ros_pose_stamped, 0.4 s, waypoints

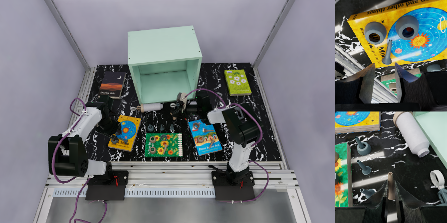R 330 -21 76, 17 94 -30, 98 -21 -8, 9. L 197 270 80, 0 4 -100, 92 -40 -2, 32. Camera -170 -14 957, 51 3 -86, 1 -100 -2
right_pose: {position: {x: 0.3304, y: -0.0209, z: 0.0760}, orientation: {x: -0.640, y: -0.489, z: -0.440, w: 0.397}}
right_gripper: {position: 0.0090}
left_pose: {position: {x: 0.1971, y: 0.2696, z: 0.0802}, orientation: {x: -0.837, y: -0.547, z: -0.010, w: 0.017}}
left_gripper: {position: 0.0316}

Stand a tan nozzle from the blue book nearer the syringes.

right_pose: {position: {x: 0.3357, y: -0.0064, z: 0.0898}, orientation: {x: -0.587, y: -0.489, z: -0.489, w: 0.421}}
right_gripper: {position: 0.0000}
left_pose: {position: {x: 0.2005, y: 0.2672, z: 0.0692}, orientation: {x: -0.831, y: -0.556, z: 0.000, w: 0.006}}
left_gripper: {position: 0.0311}
